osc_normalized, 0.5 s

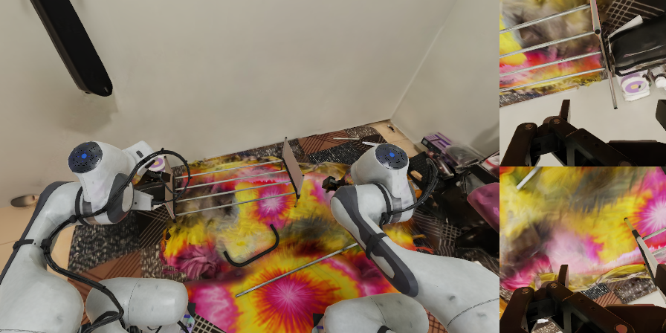R 375 -277 337, 32 0 -95, 22 97 7, 88. L 353 364 391, 48 1 -88, 0 100 1, 88. Camera -117 6 1064, 63 4 -77, 7 -100 0

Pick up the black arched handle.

[-0.008, 0.442, -0.327, -0.103, 0.155, -0.307, -1.00, 0.000, 0.000, 0.000, 0.000, 0.000, 0.000, -0.99]
